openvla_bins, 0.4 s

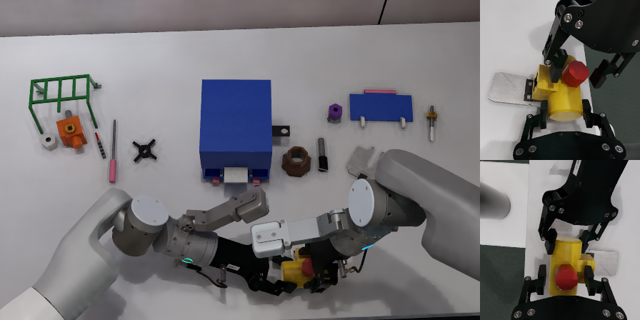R 109 170 996, -31 45 84, -11 -89 44, 48. L 73 185 1029, 88 33 34, 5 65 -76, 44. Camera 1039, 0 -45 -89

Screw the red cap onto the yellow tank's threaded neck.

128 128 127 126 109 136 175 128 128 128 128 128 128 0
